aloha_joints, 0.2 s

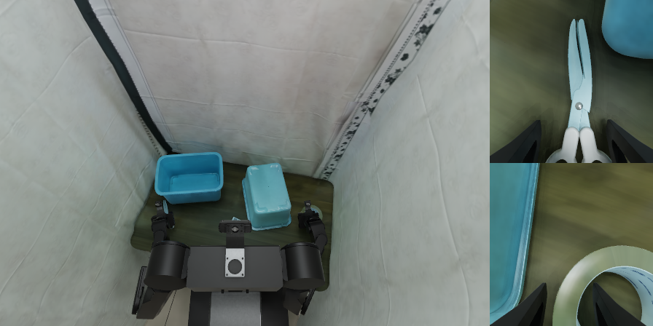R joints 9 5 -32 -99 -12 41 54, 336 -331 52, 65 12 -75, 18 -98 0, 39. L joints -14 -22 4 98 23 15 -51, 324 383 19, 54 17 -83, 28 -96 -1, 54. Camera -131 -21 1348, 51 -1 -86, 0 -100 1
[-0.236, -0.382, 0.068, 1.711, 0.396, 0.265, -0.893, 0.54, 0.154, 0.085, -0.559, -1.726, -0.214, 0.713, 0.940, 0.39]

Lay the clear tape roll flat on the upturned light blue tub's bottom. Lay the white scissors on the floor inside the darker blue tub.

[-0.234, -0.379, 0.069, 1.709, 0.402, 0.261, -0.889, 0.54, 0.154, 0.085, -0.559, -1.726, -0.213, 0.713, 0.940, 0.40]
